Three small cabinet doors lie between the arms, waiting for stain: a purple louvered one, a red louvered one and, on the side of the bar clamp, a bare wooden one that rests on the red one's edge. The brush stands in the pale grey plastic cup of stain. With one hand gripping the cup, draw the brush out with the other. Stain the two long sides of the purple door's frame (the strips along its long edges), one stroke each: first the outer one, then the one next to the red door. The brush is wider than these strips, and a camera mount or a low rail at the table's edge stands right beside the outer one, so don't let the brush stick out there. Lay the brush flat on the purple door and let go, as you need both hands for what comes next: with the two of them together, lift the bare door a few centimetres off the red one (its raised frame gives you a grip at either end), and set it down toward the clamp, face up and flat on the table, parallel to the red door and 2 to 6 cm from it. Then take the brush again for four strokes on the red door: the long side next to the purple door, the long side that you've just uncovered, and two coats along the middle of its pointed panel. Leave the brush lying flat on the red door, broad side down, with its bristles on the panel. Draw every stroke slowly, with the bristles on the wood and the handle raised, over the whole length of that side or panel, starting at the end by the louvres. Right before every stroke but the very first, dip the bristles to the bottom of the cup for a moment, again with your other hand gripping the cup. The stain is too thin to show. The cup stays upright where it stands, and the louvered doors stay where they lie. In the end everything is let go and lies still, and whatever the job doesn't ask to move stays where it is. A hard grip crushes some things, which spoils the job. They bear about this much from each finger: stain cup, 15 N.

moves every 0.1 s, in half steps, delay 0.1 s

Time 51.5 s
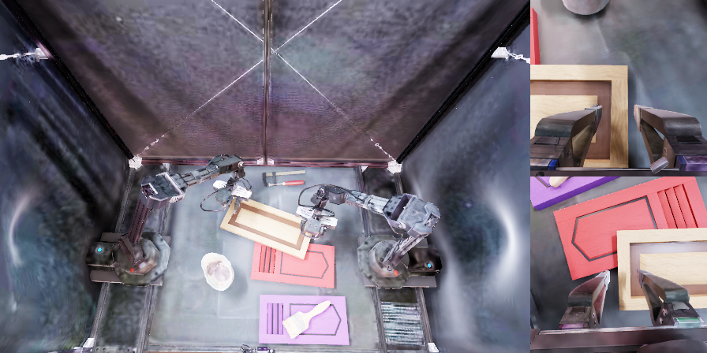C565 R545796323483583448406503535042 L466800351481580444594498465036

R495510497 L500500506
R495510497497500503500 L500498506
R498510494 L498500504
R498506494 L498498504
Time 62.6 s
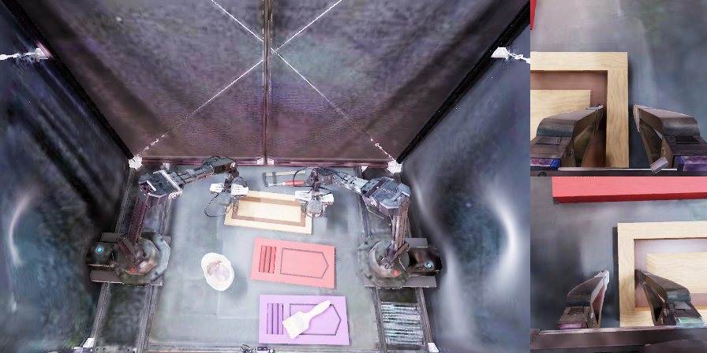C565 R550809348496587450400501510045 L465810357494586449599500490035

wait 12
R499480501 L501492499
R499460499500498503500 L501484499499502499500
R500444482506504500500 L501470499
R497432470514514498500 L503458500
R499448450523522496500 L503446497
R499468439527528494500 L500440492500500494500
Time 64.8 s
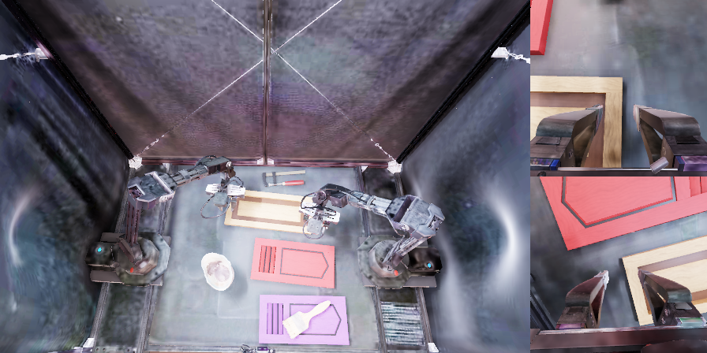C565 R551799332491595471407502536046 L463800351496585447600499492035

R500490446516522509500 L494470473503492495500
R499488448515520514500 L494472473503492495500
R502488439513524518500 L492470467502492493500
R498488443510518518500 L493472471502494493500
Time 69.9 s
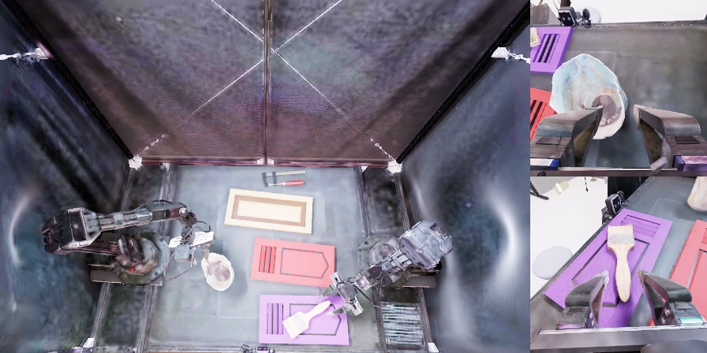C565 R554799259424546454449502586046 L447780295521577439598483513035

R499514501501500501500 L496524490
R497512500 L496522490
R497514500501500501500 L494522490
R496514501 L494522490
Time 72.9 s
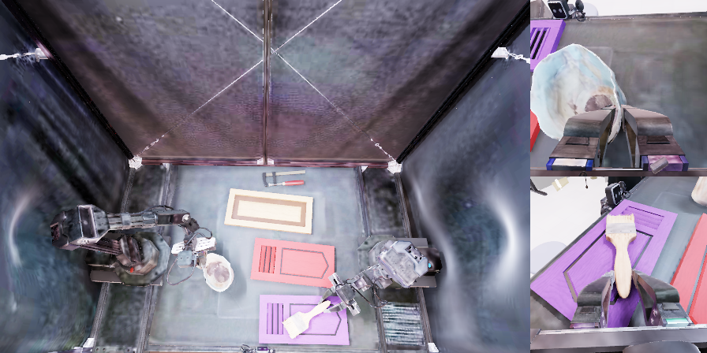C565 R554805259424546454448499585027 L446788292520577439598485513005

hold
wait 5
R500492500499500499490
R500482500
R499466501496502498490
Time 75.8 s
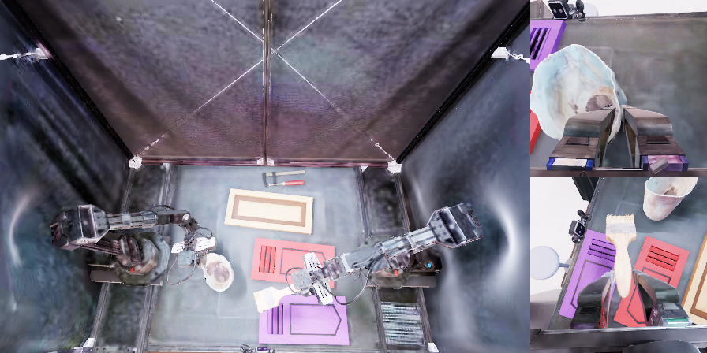C565 R526761273445581480470503595027 L447788292520577439598484513005

R429442526506510486490
R426448528505510488490
R423450531506512489490
R446464521503508495490
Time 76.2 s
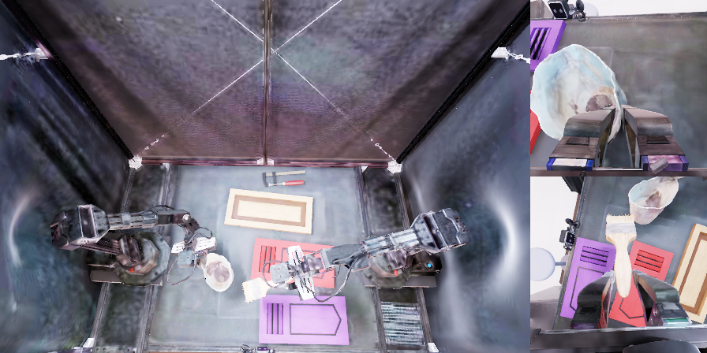C565 R514754278453587488476501597027 L447787292520577439598484513005

R448470522502508496490
R440472526502510496490
R442474528500510497490
R449476527499510499490
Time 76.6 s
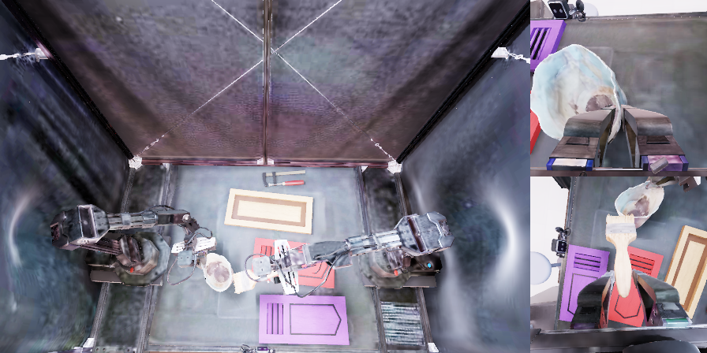C565 R505751283458590492481499598027 L447787292520577439598484513005

R455478521499508499490
R459476517500508500490
R465476515
R472478511500504503490
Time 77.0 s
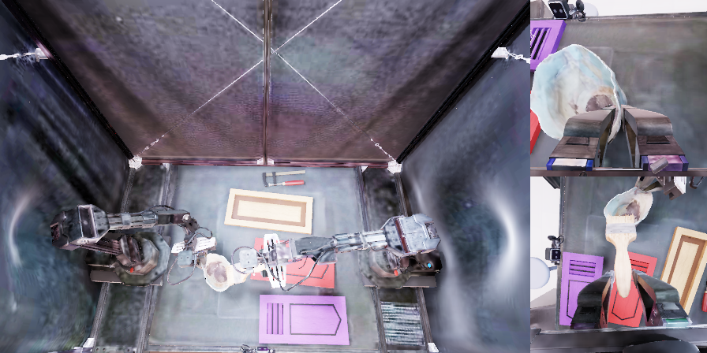C565 R499750287460592495485499599027 L447787292520577439598484513005

R478480509
R481478506498502504490
R481478506500504503490
R480480507
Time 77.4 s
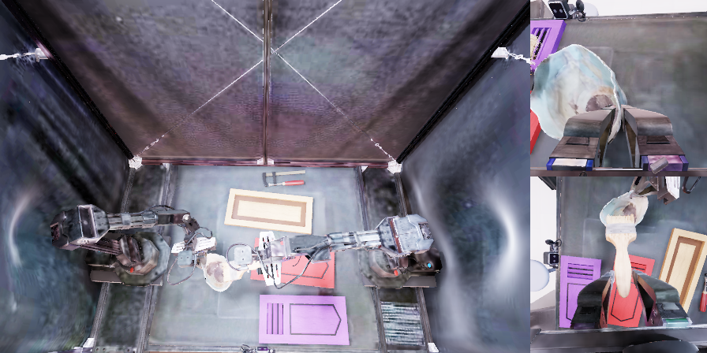C565 R496750289461592496487499599027 L447787292520577439598484513005

R480478507
R483478507498502504490
R487478506
R490478501
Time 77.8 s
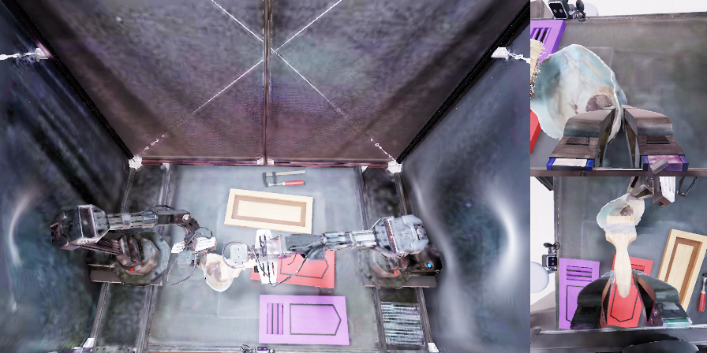C565 R493750290462592497489499599027 L447787292520577439598484513005

R493478498
R495480497
R495478497
R495480497
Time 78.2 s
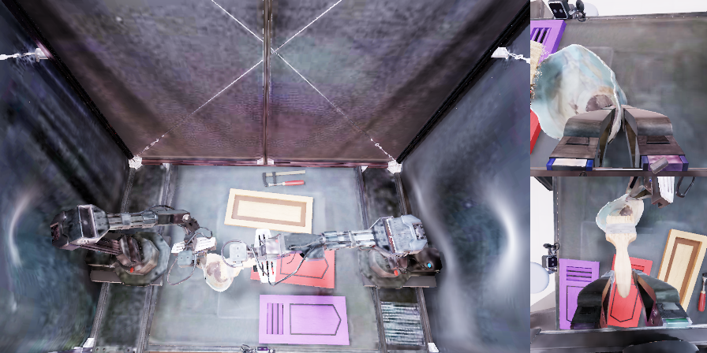C565 R493749290461592496489499599027 L447787292520577439598484513005

R497484497
R499488499
R500492500
R500494500
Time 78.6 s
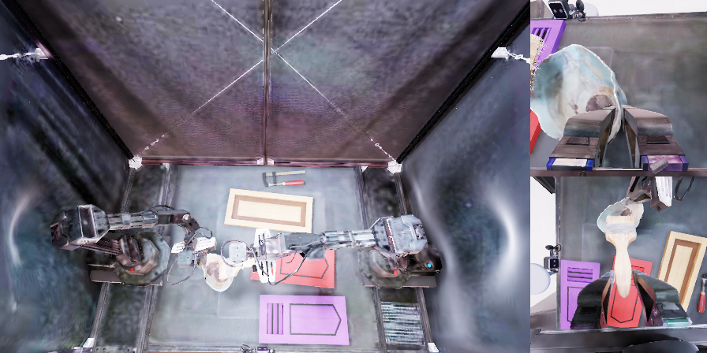C565 R492748290460592496489500599027 L447787292520577439598484513005

R500494500
R500494500
R501496499
R500496500
R501496499
R500496500
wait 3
R490516501500502497490
R479534500500502494490
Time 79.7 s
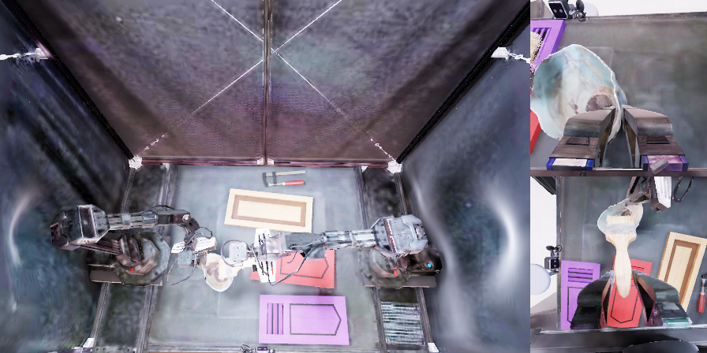C565 R492747290460591496489500599027 L447787292520577439598484513005

R463560501502502490490
R455580500502502487490
R463570501501502489490
R463570501501502489490
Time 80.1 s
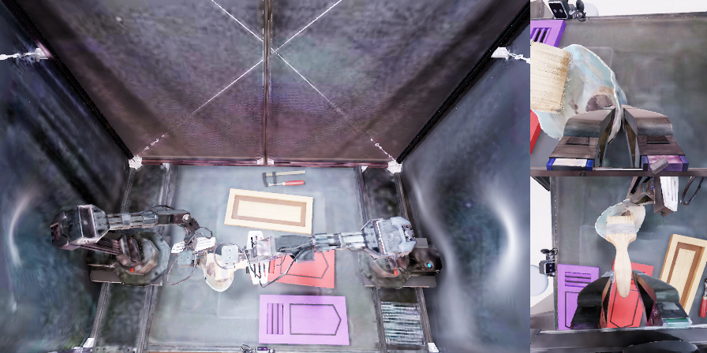C565 R487755290463593497489499599027 L447787292520577439598484513005

R459574502501502489490
R466566501499502490490
R467546502500502497490
R463528501500502506490
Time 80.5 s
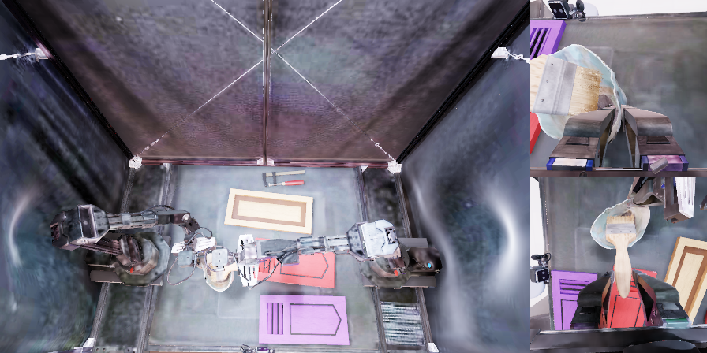C565 R481764290467594497489499599027 L447787292520577439598484513005

R459512502499502514490
R456502499498502518490
R456494496496502522490
R456494496496502522490
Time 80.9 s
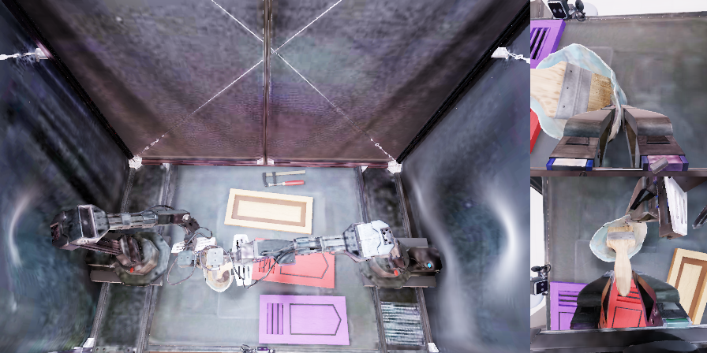C565 R474763290458591497490499599027 L447788292520577439598485513005

R460496498496502520490
R466498498496502517490
R486512499498502504490
R503526497500500492490
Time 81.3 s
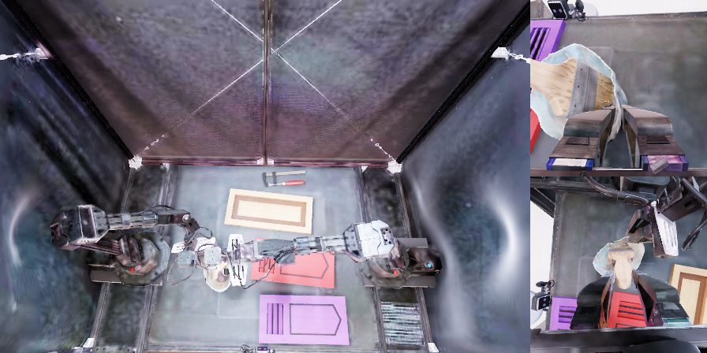C565 R467760289446584495490499599027 L447788292520577439598485513005

R513538496502500482490
R516540497501500477490
R513540496501500480490
R510542494501500480490
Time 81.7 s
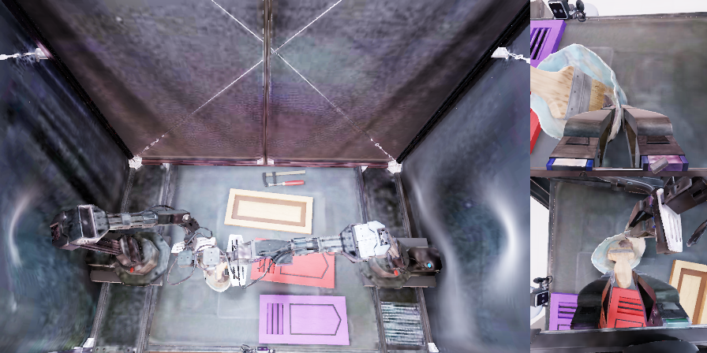C565 R469764290454589496490499599027 L447787292520577439598484513005

R505542490499500484490
R502542490499500487490
R499536490499500490490
R500530492500500492490
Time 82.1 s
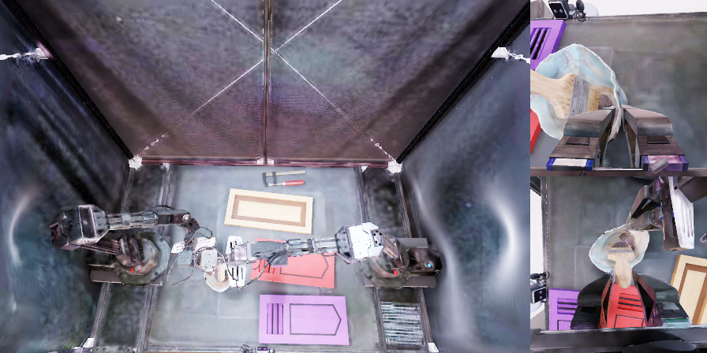C565 R470768289460592496490500599027 L447787292520577439598484513005

R499528490500500492490
R501528489500498492490
R501530489500498492490
R501530489500500494490
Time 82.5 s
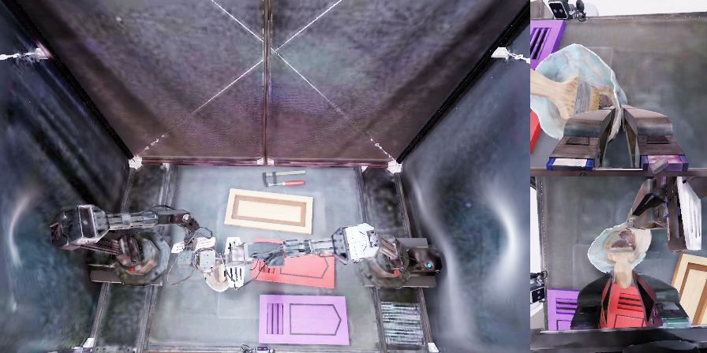C565 R470770290462593497490500599027 L447787292520577439598484513005

R501524489
R501518489
R502518490
R502518490
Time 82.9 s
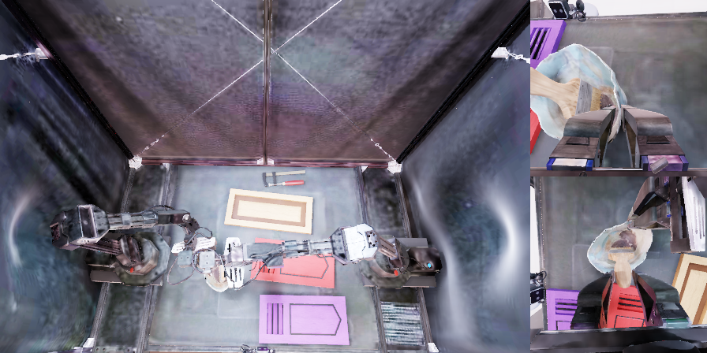C565 R469771289463593497490499599027 L447788292520577439598484513005

R503520489
R503512492
R503510495
R503508500
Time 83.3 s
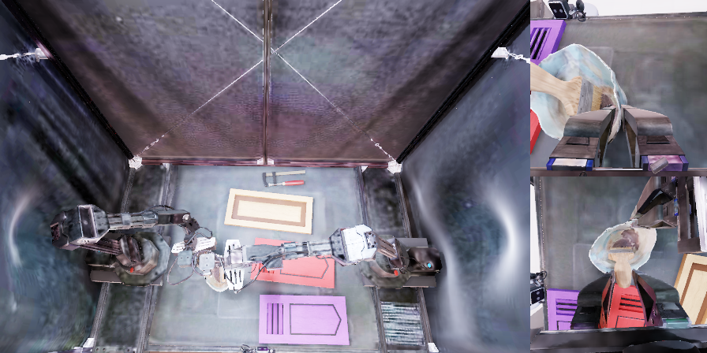C565 R469773288464593497490500599027 L447788292520577439598484513005

R503506500
R501506501
R501506501
R501504501
R501502504
R501502504
R501504504
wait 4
R501490501498500504490
R501478501499500511490
R503462503498500518490
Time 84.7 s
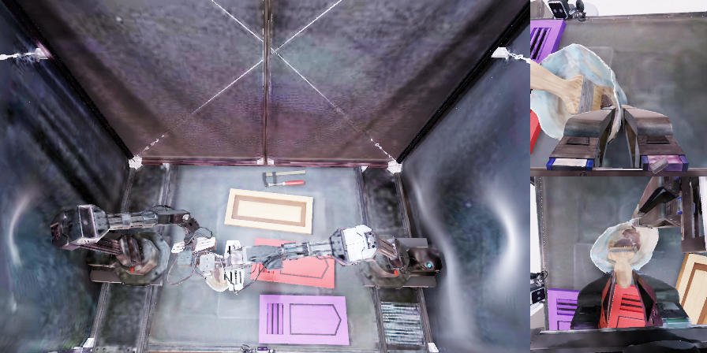C565 R470773287463593496490500599027 L447788292520577439598484513005

R500446503497502524490
R500426503497502530490
R501410504495502534490
R515384505495502531490
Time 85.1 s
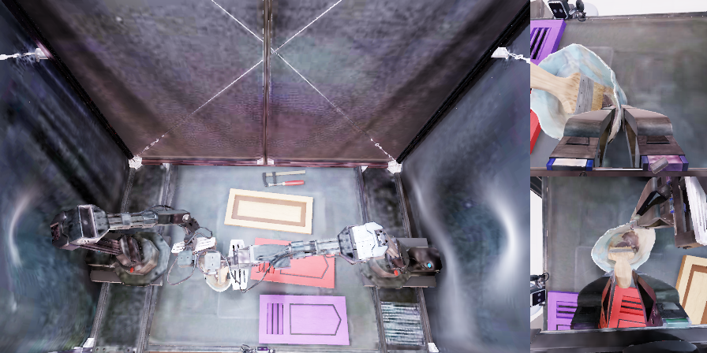C565 R471770288455589495490500599027 L447788292520577439598484513005

R531364505497500527490
R544356504499504523490
R552354499502506520490
R563388487506514519490
